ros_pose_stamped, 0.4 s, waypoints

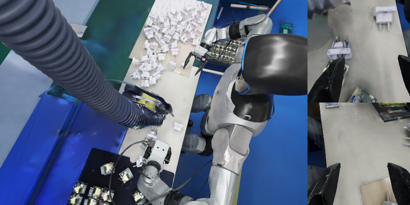R 146 -188 66, 26 82 -50, 95 -30 -1, 56. L 178 188 80, -7 -71 -70, -100 9 1, 60. Camera 194 236 758, 10 -30 -95, -95 -30 0
right_pose: {position: {x: 0.1458, y: -0.1878, z: 0.0659}, orientation: {x: -0.702, y: -0.509, z: -0.400, w: 0.297}}
right_gripper: {position: 0.0560}
left_pose: {position: {x: 0.1776, y: 0.1881, z: 0.0805}, orientation: {x: 0.622, y: -0.681, z: 0.257, w: 0.288}}
left_gripper: {position: 0.0600}

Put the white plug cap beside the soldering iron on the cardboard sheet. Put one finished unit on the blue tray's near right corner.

right_pose: {position: {x: 0.1376, y: -0.1143, z: 0.0595}, orientation: {x: -0.668, y: -0.555, z: -0.376, w: 0.324}}
right_gripper: {position: 0.0572}
left_pose: {position: {x: 0.2456, y: 0.2322, z: 0.0635}, orientation: {x: 0.627, y: -0.715, z: 0.202, w: 0.233}}
left_gripper: {position: 0.0706}
